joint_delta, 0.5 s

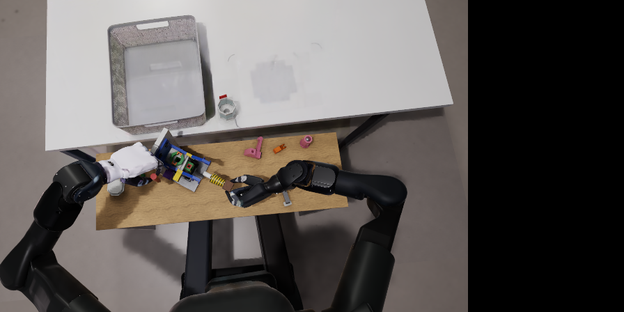R joints -54 -42 80 -4 -122 0 -44, 346 -29 50, 45 51 -73, -83 55 -12, 28, tips -55 89 160, -59 137 172, -48 91 112, -66 101 104, -85 106 97. L joints -54 55 -35 -11 1 -6 -57, 386 165 180, -23 -15 -96, 54 -84 0, 15, tips -5 98 162, -6 142 168, 13 109 112, 26 107 111, 47 108 113. Camera 208 -24 1061, 22 -3 -97, -16 -99 -1

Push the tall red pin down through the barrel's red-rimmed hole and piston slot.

R488530500527504495499472i500500500m500500500 L500500500500500500500485t500500500m500500500
